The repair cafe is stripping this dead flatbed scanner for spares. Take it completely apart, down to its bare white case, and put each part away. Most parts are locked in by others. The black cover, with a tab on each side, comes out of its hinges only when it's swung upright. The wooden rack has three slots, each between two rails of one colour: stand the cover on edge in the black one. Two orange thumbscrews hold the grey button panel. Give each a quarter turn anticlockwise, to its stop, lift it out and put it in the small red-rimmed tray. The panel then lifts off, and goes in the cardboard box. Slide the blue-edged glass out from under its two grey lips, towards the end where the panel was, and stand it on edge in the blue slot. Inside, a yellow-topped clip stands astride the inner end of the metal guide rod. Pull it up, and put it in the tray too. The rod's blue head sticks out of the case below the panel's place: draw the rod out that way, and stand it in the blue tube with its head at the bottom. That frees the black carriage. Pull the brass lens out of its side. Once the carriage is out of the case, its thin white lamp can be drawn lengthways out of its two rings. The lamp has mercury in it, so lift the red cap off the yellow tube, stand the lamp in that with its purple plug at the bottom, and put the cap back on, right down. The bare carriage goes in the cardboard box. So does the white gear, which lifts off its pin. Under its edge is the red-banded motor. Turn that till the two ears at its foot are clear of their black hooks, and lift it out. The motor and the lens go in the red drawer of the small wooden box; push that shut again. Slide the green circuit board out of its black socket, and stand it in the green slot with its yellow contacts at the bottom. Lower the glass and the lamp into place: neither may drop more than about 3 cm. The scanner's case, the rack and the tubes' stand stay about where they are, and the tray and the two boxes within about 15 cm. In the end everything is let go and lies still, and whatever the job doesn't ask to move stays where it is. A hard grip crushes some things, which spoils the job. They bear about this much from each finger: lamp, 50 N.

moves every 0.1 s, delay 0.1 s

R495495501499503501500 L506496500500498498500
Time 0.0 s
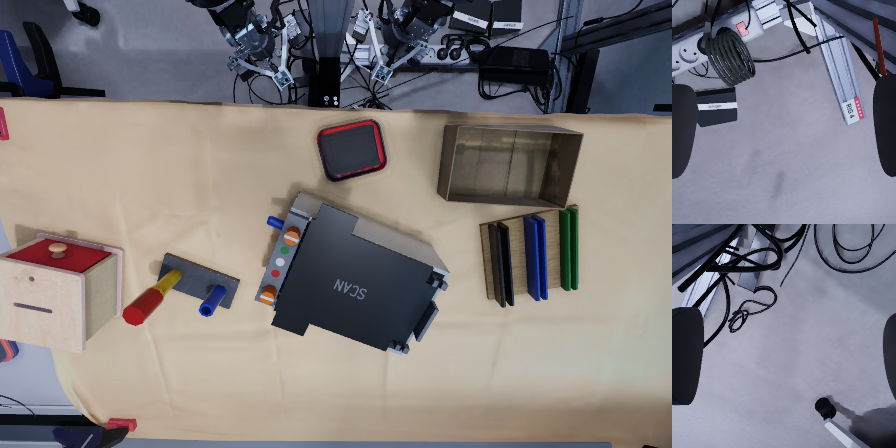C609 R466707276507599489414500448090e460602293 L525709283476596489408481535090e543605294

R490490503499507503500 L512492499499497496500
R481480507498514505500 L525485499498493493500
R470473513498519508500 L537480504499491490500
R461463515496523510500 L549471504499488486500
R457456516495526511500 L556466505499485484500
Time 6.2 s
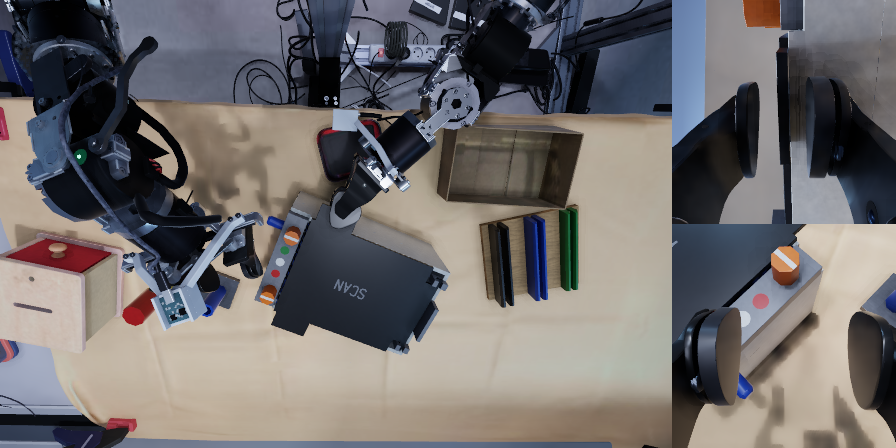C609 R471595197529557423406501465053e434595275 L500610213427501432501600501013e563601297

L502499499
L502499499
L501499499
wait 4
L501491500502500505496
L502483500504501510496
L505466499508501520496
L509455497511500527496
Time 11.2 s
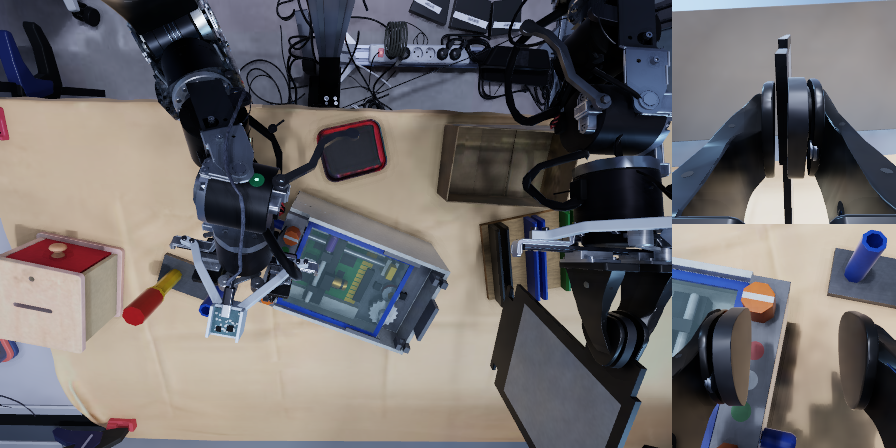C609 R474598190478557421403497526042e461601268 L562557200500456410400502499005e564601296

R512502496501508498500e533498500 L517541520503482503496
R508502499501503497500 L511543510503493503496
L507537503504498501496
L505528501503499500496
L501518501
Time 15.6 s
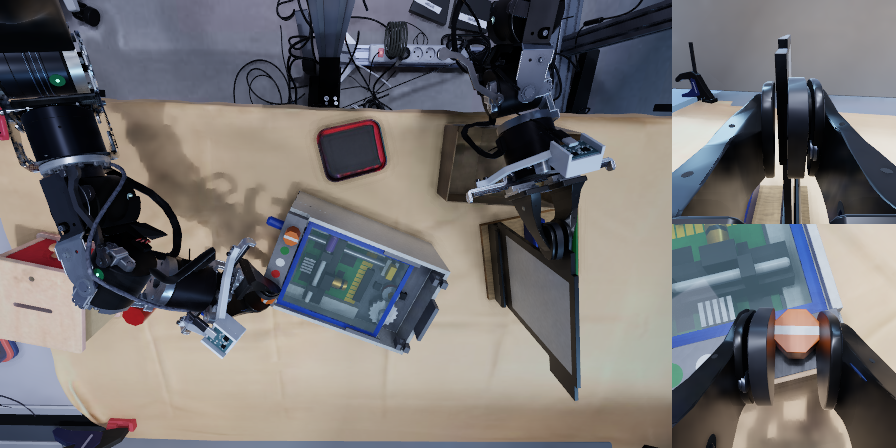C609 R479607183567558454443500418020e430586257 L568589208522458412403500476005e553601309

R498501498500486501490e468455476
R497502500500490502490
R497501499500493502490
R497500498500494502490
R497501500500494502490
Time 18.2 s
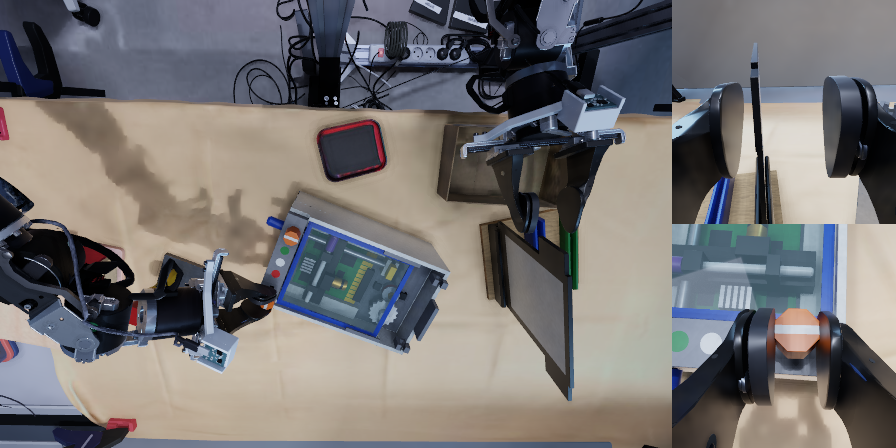C609 R480604183576559473467500406020e417561244 L558585218503466406400502496039e559593321

L480498501513525498500
L487497501509518498500
L494500501505509499500
L499500501502503499500
L500502501
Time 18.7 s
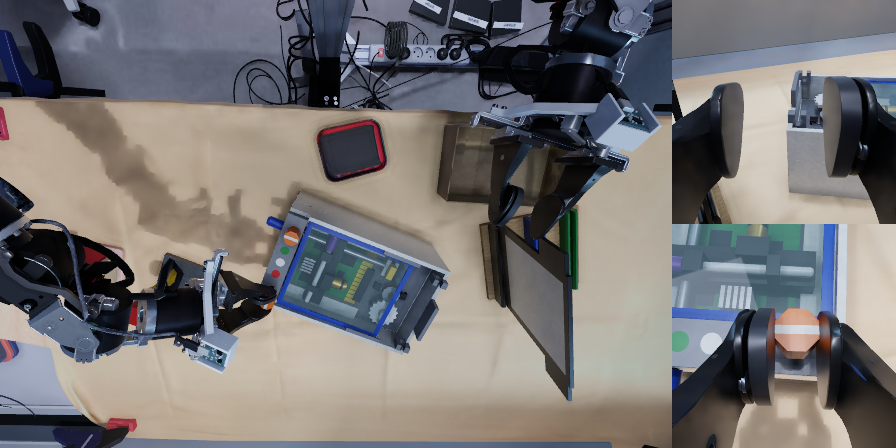C609 R480604184576559473467500406020e417561244 L550583219473481406404500528039e575586321

L501502501
L501502501
L501502501
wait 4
R500492500
R500485500
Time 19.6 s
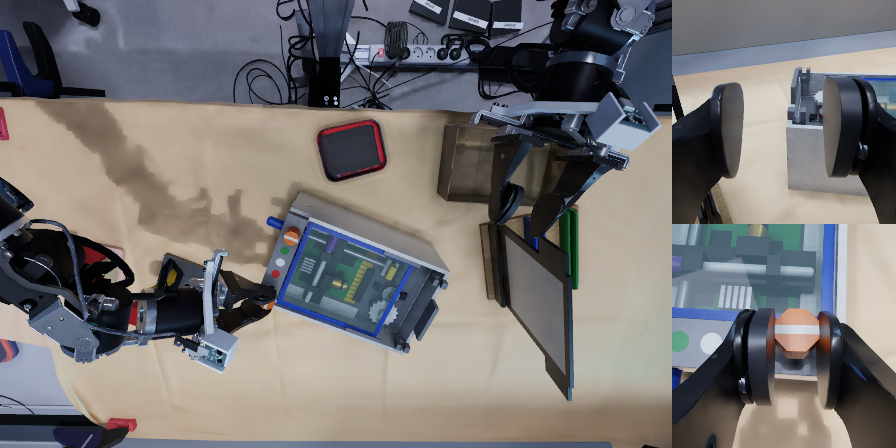C609 R480604184577559473467500406020e417560244 L550584219473482405404500528039e575585321

R510482509499500502490
R519484518499500504490
R534493535500498505490
R542501545501499507490
R549505553502497507490
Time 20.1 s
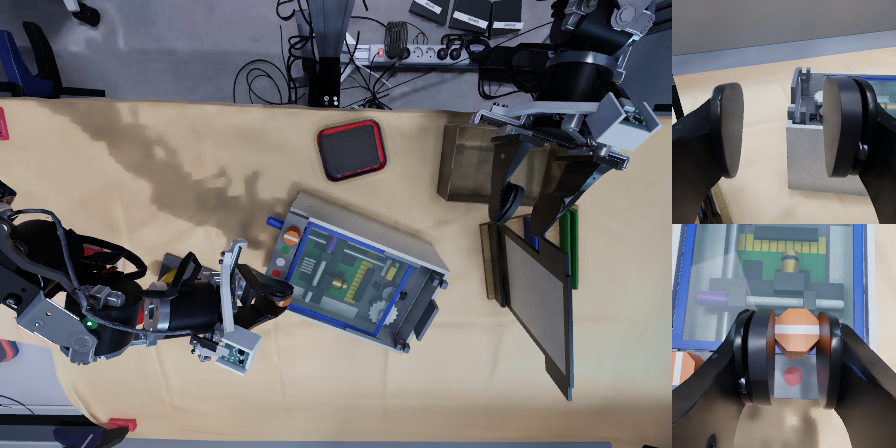C609 R488597191572562470464497407020e416559244 L550584219473482405404500528039e575585321

R550507555502497507490e519526494
R547513553503497508490e527534493
R543518551504498508490
R530528545506500510490
R521536542508500511490
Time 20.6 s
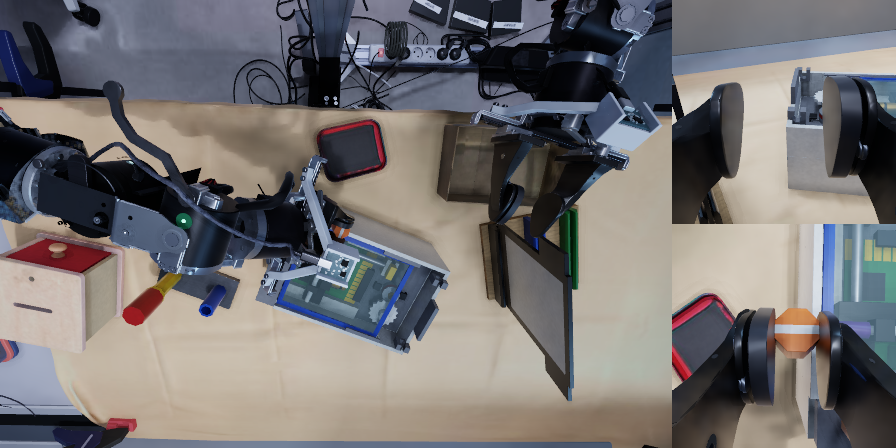C609 R506603214560575472463494407020e424569242 L550584219473482405404500528039e575585321

R511542537509501513490e529537510
R508543536509501513490e529539517
R508543535510503512490
R506543533509503512490
R505533526507502510490e522524516
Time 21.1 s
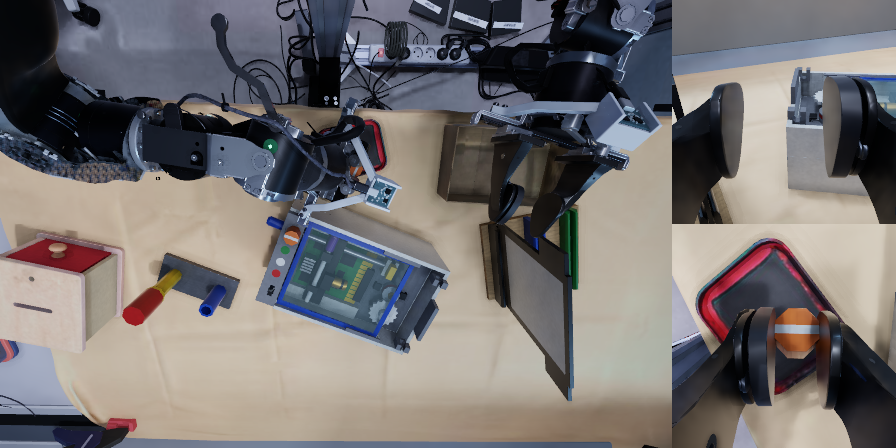C609 R509623229539590480459497409020e436582245 L550584219473482405404500528039e575585321

R505523520505501507490e518521517
R505511511503501502490
R504504504
R502501500
hold
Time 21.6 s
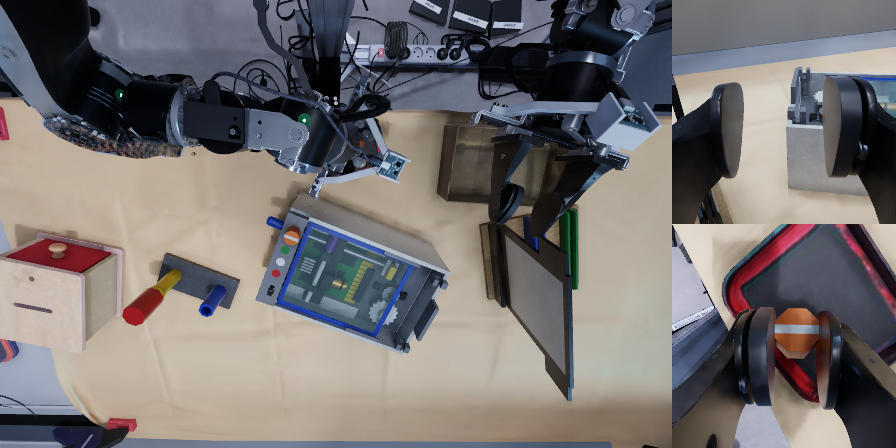C609 R510631236531594485458499409020e442588250 L550584219473482405404500528039e575585321

hold
hold
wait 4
R500500500500500500517
R499500500500500500517
R500500500500500500514
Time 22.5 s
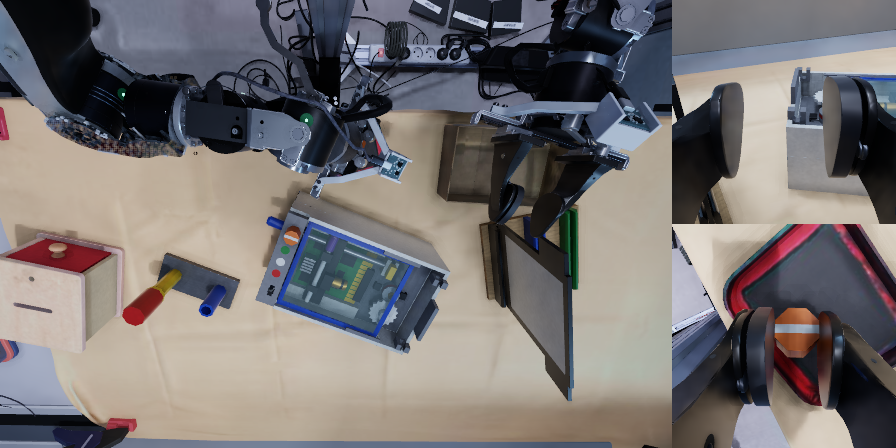C609 R511631236531594485458499409027e442588250 L550584219473482405404500528039e575585321

hold
hold
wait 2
R500493500
R500487500
R497474493496506498500
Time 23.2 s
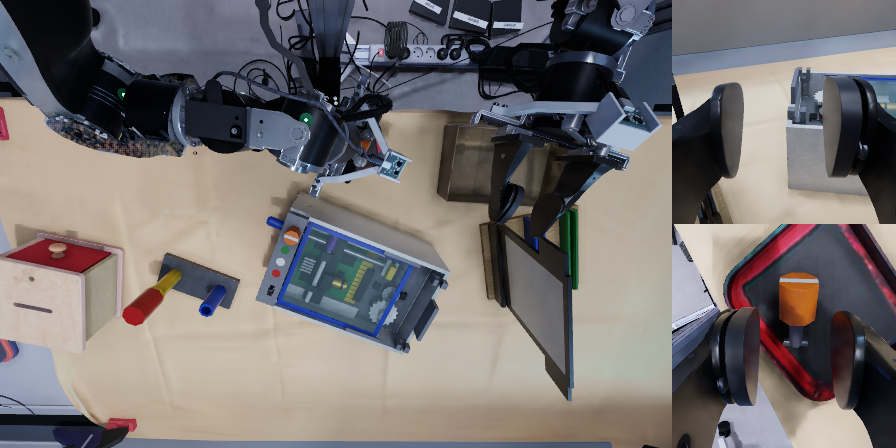C609 R510631237530594486458499409035e442588250 L550584219473482405404500528039e575585321

R492464486491513496500
R485466477485521493500
R479475474482526492500
R477482477484526493500e491514530
R479486484487523494500e498519535
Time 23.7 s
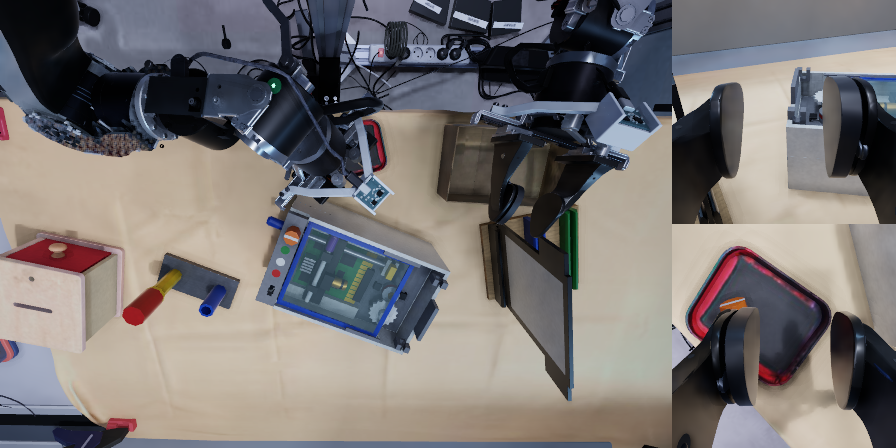C609 R505616226530584455431487429035e439588252 L550584219473482405404500528039e575585321

R483489489490522493500
R486490491492520494500
R484485487490524492500e538533564
R482482487490529490500e548531563
R484484493494533485500
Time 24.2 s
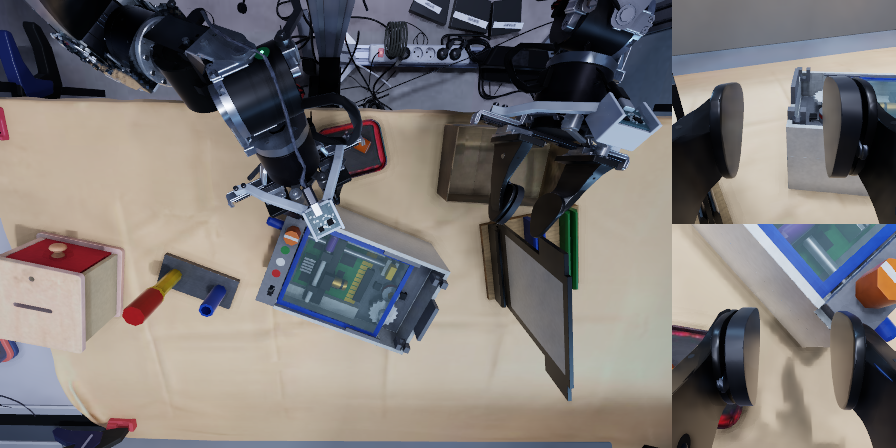C609 R494607216513568428408482466035e444598270 L550584219473482405404500528039e575585321

R486481491493532485500
R489481491493525488505
R493487495495517491505
R498493498498508495500e527501514
R500497499499503498500e519501511
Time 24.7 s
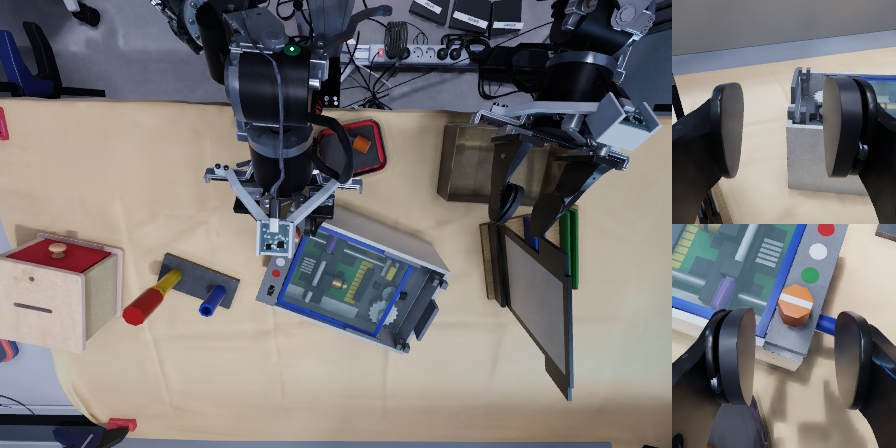C609 R487599212491558419400497509039e462603282 L550584219473482405404500528039e575585321

R502500501
hold
hold
hold
R500504496
R500508493
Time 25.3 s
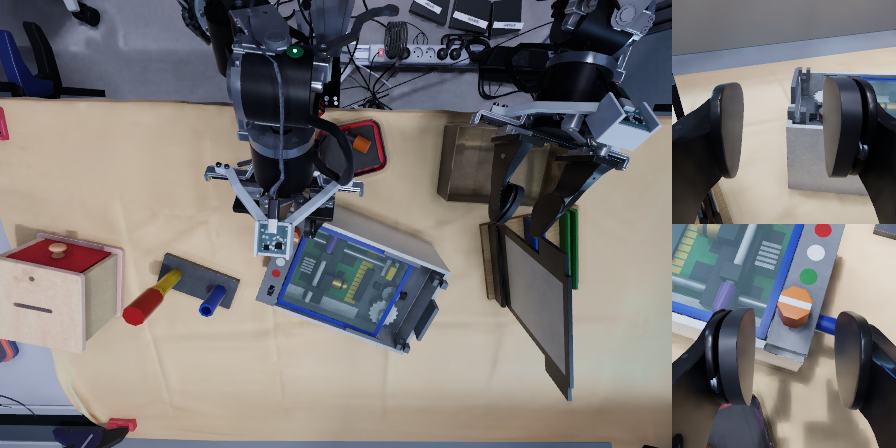C609 R487599212491558419401499511039e466603285 L550584219473482405404500528039e575585321

R499514490e505500506
R497516487e505500506
R498518490
R499514491
R499508495
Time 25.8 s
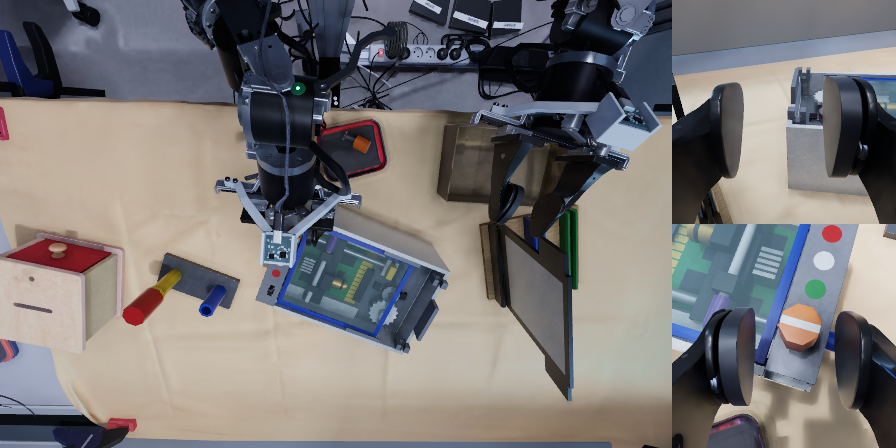C609 R487605207491558419401500511039e466603286 L550584219473482405404500528039e575585321

R498503498
R499500499500500500461
R499500499500500500461
R499500499500500500475
R501500500500499500479
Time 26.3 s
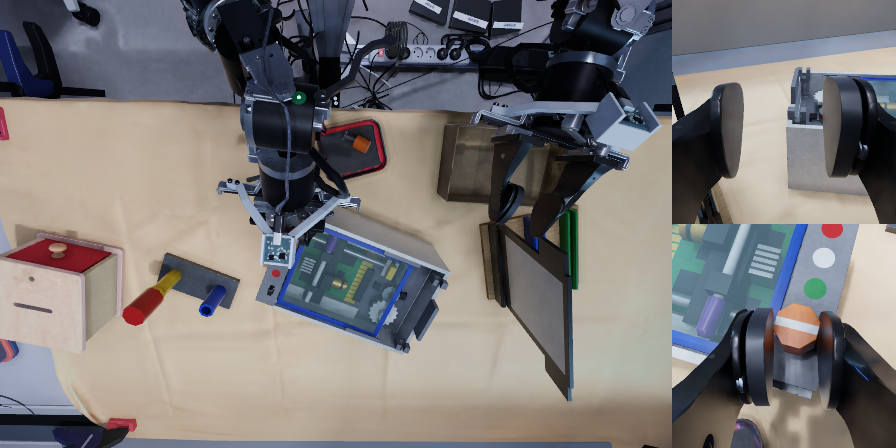C609 R487607206491559420401501512021e466603286 L550584219473482405404500528039e575585321

R500500500500499500480
R500500500500499501480
R501500500500491501490
R501500499500484500490
R502501500500472500490e452495494
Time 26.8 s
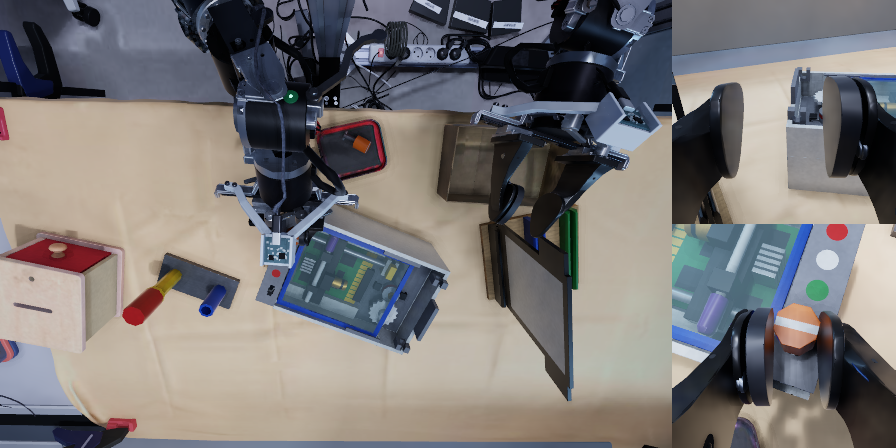C609 R487607206496558419400500504021e462603285 L550584219473482405404500528039e575585321

R501501501500464501490
R501501502500460501490
R502501502501459501490
R502501502501459501490
R501501502501460501490
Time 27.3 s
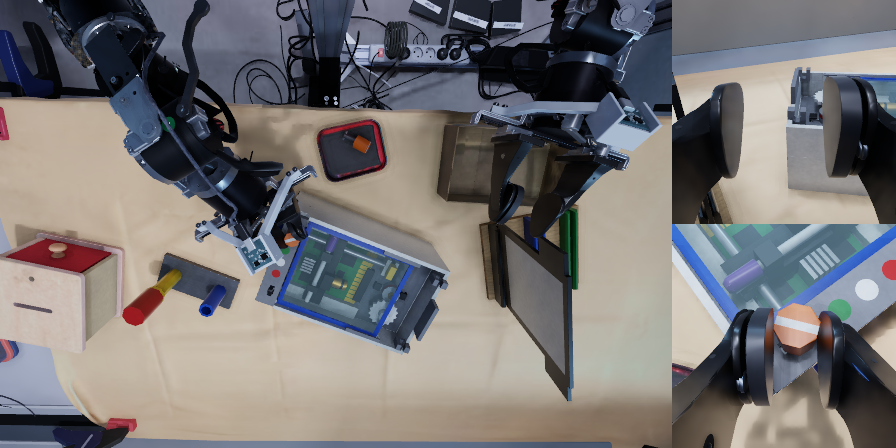C609 R488607206545558432417499445021e435596279 L550584219473482405404500528039e575585321

R501501502500460500490
R501500502500460499490
R501500501501466500490
R502500500500472500490
R501500499500481500490e481465467
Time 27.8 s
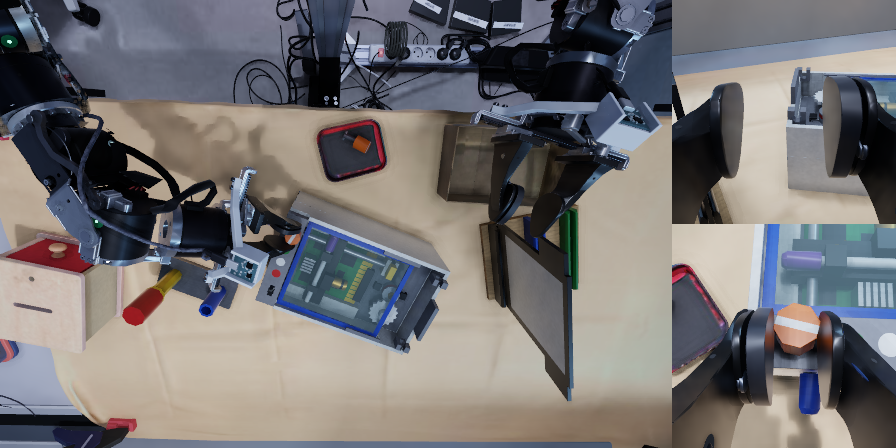C609 R489607207577559474469499405021e421583265 L550584219473482405404500528039e575585321

R501500499500486500490e478457468
R500500500500489501490
R500500500500491501490
R501500500500495501490
hold
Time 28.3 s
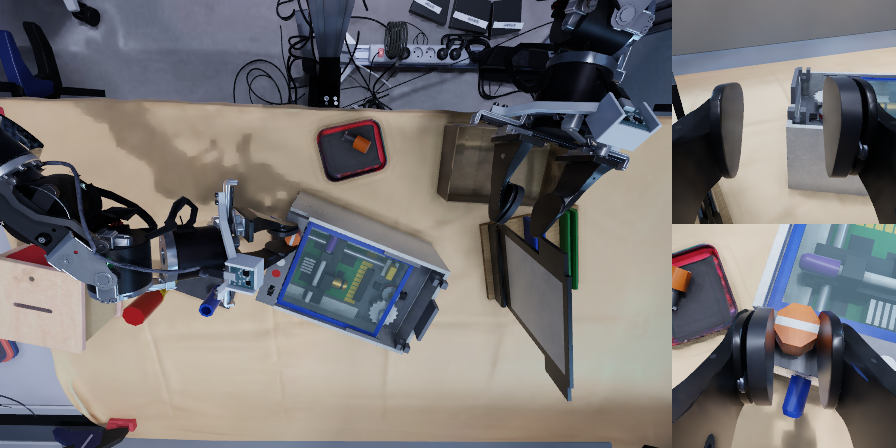C609 R489607207581558491489500401021e414568253 L550584219473482405404500528039e575585321

hold
R501501502
R501501502
R501501502
R501501501
R501501501
hold
R500500502
R500496501
R500493501e495485494
R500490501e494482493
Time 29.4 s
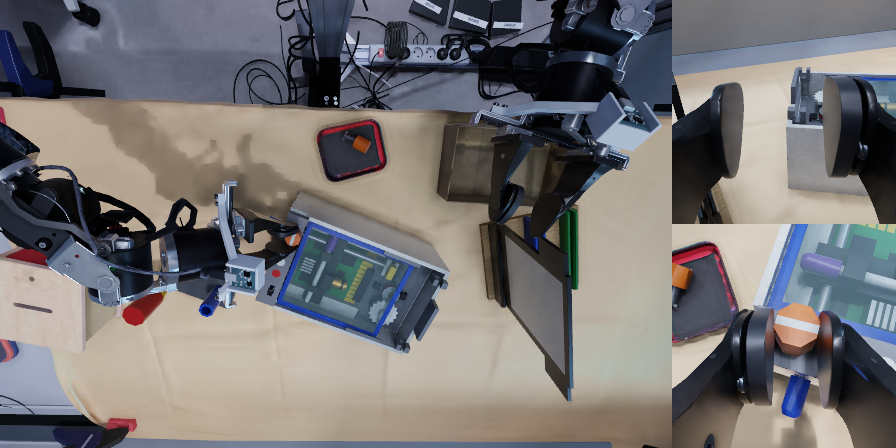C609 R489607207580559491489500401021e414566252 L550584219473482405404500528039e575585321

R499488501
R501489501
R501489501499499497490
R501493499
R501494499
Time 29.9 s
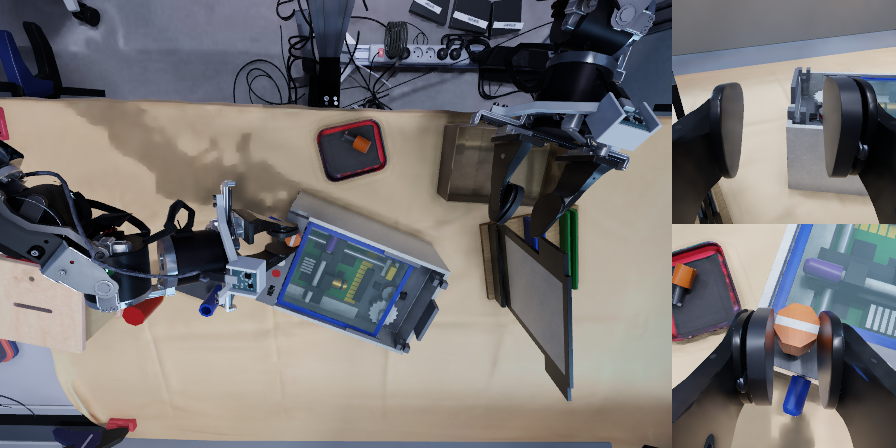C609 R489605208580560492491499400021e413562250 L550584219473482405404500528039e575585321

R501494499
R501494499
R501496500
R501497500
R501498499
hold
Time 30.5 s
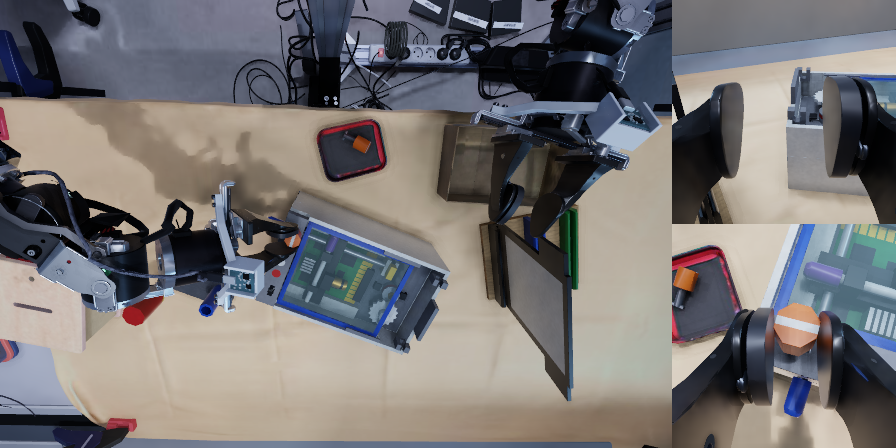C609 R489604208580559492491499400021e413562250 L550584219473482405404500528039e575585321

hold
R500493499
R500487499
R507486507501501501490
R513489514502502503490
R521506525503505507490
R528521534505508510490
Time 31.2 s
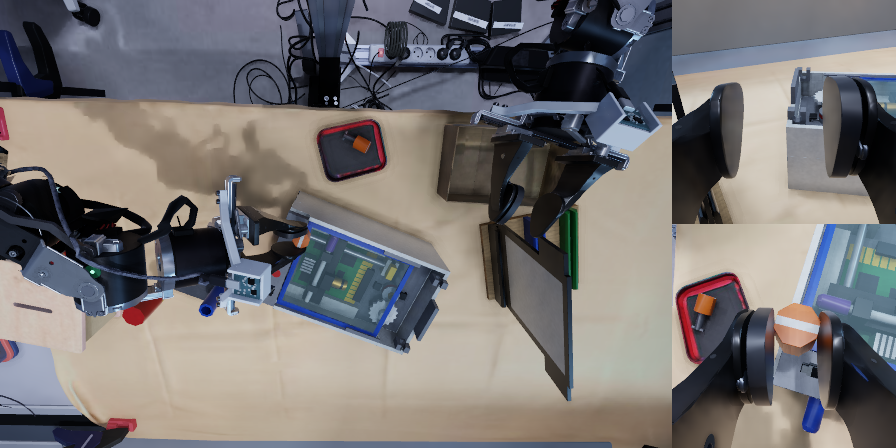C609 R493598211580559490487501401021e413561250 L550584219473482405404500528039e575585321

R528534538508511514490
R526541537509512517490e528540497
R519544528508513520490e536545498
R518544523509514519490
R515544518508515519490
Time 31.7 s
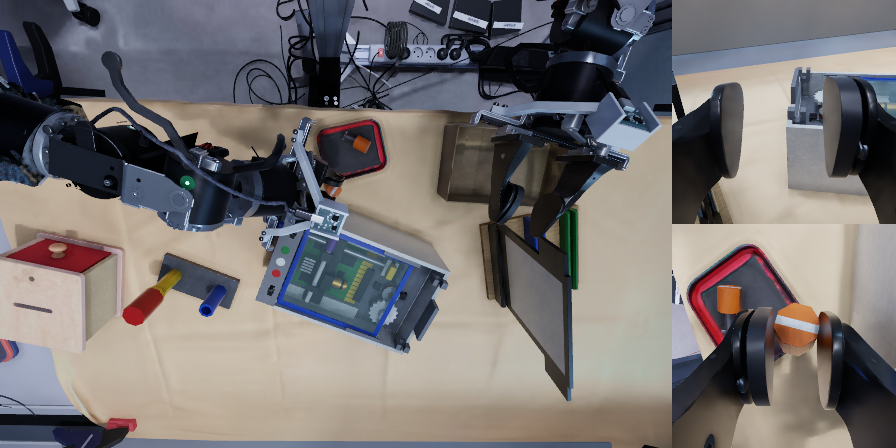C609 R503615223556580480462504408021e422573249 L550584219473482405404500528039e575585321

R513545518508515521490
R510535515507510516490e540531505
R509523511505506511490e530526510
R504513506503505505490
R502506503502502502490
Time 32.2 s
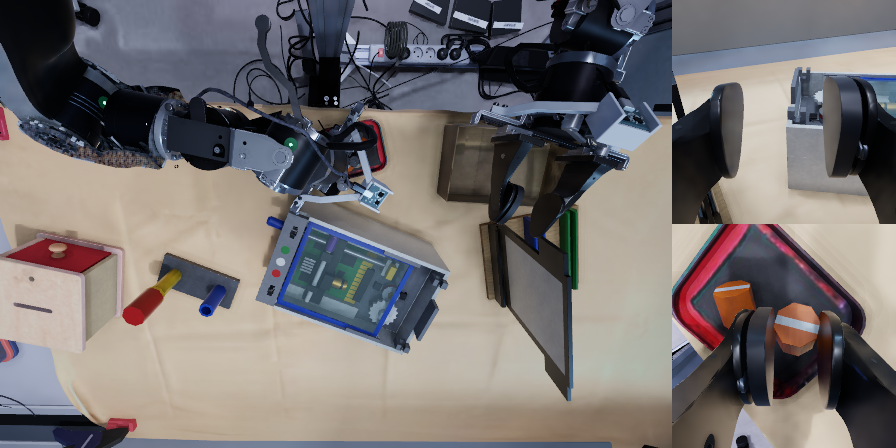C609 R507630229530593480445500417021e439586248 L550584219473482405404500528039e575585321

R499502500
R498502499
R498502499
R498502499
R498502499
